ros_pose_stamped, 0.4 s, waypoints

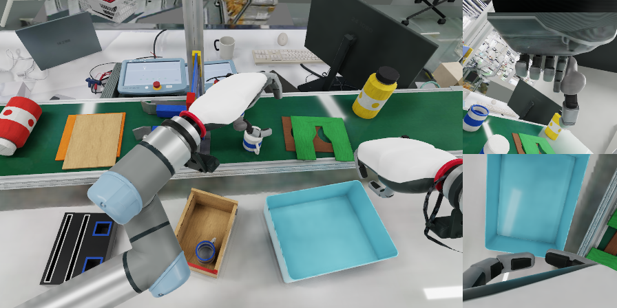R 452 -327 318, 3 0 -100, 94 34 2, 11, tips -25 106 202, -23 134 206, -33 93 138, -54 91 136, -77 93 132. L 580 -111 398, 8 -78 -62, 82 -31 49, 68, tips 5 84 205, 6 173 204, 21 107 130, 41 110 127, 63 116 119. Camera 182 11 825, 56 -6 -83, -4 -100 5
right_pose: {position: {x: 0.4518, y: -0.3267, z: 0.3177}, orientation: {x: 0.573, y: 0.820, z: 0.007, w: 0.011}}
right_gripper: {position: 0.0111}
right_thumb: {thumb_x: -0.0253, thumb_y: 0.1062, thumb_z: 0.2018}
right_index: {index_x: -0.0231, index_y: 0.1341, index_z: 0.2061}
right_middle: {middle_x: -0.0333, middle_y: 0.0930, middle_z: 0.1379}
right_ring: {ring_x: -0.0541, ring_y: 0.0908, ring_z: 0.1362}
right_little: {little_x: -0.0769, little_y: 0.0932, little_z: 0.1318}
left_pose: {position: {x: 0.5801, y: -0.1109, z: 0.3976}, orientation: {x: 0.790, y: 0.431, z: -0.169, w: 0.401}}
left_gripper: {position: 0.0680}
left_thumb: {thumb_x: 0.0050, thumb_y: 0.0844, thumb_z: 0.2047}
left_index: {index_x: 0.0058, index_y: 0.1729, index_z: 0.2042}
left_middle: {middle_x: 0.0207, middle_y: 0.1066, middle_z: 0.1302}
left_ring: {ring_x: 0.0413, ring_y: 0.1095, ring_z: 0.1266}
left_little: {little_x: 0.0626, little_y: 0.1156, little_z: 0.1189}

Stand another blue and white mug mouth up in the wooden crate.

right_pose: {position: {x: 0.4519, y: -0.3268, z: 0.3175}, orientation: {x: 0.573, y: 0.819, z: 0.006, w: 0.011}}
right_gripper: {position: 0.0170}
right_thumb: {thumb_x: -0.0252, thumb_y: 0.1069, thumb_z: 0.2013}
right_index: {index_x: -0.0229, index_y: 0.1333, index_z: 0.2057}
right_ring: {ring_x: -0.0541, ring_y: 0.0908, ring_z: 0.1363}
left_pose: {position: {x: 0.6456, y: -0.1114, z: 0.2765}, orientation: {x: 0.907, y: 0.413, z: -0.017, w: 0.079}}
left_gripper: {position: 0.0751}
left_thumb: {thumb_x: 0.0050, thumb_y: 0.0848, thumb_z: 0.2046}
left_index: {index_x: 0.0058, index_y: 0.1727, index_z: 0.2042}
